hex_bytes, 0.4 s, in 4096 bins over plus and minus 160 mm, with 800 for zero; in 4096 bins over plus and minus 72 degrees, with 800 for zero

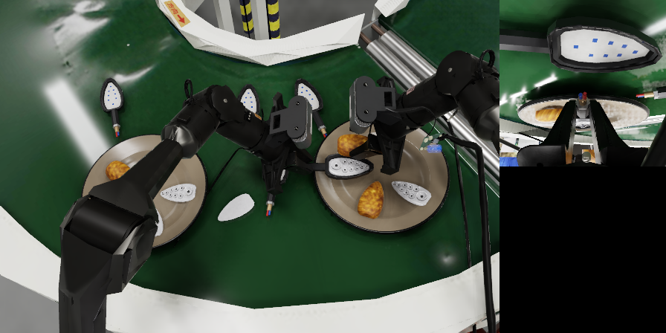R 105 761 436, -57 82 9, -9 4 -100, 41. L 24 811 422, 64 77 -4, 6 0 100, 14. Camera 856, -9 88 46, 100 10 0

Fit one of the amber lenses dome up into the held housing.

7E68088197FE7FD7FBB0C8078038087FC803802FFF
